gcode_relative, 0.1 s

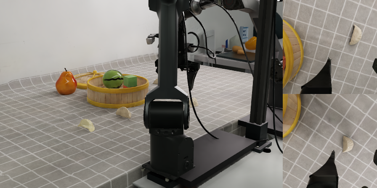R 476 -259 71, 21 12 -97, 54 -84 1, 75. L 235 -51 83, 6 -23 -97, -96 -29 1, 80. Camera -479 900 401, 65 -70 -28, -73 -68 0

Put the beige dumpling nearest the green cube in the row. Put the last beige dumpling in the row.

T1 G91 G1 X0.0 Y0.0 Z0.0 A0.0 B0.0 C0.0 S75.9
T2 G91 G1 X-1.2 Y-5.7 Z-1.1 A0.0 B-0.2 C-1.2 S79.2
